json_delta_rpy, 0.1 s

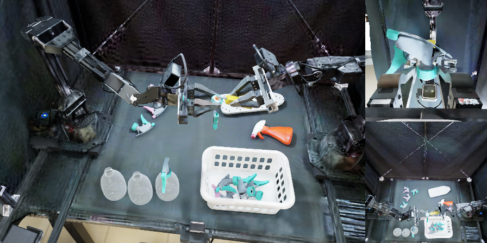R -73 -64 336, -15 89 -44, -98 -18 -2, 19. L -83 -20 336, 9 -100 0, 100 9 0, 26. Camera -669 -1 900, 66 9 -75, 13 -99 0

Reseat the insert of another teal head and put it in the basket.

{"right": {"position": {"x": -0.1, "y": 0.1, "z": -0.7}, "rotation": {"roll": 1.3, "pitch": 0.3, "yaw": 0.0}, "grip": 0.00}, "left": {"position": {"x": -0.6, "y": -0.1, "z": 0.2}, "grip": 0.00}}
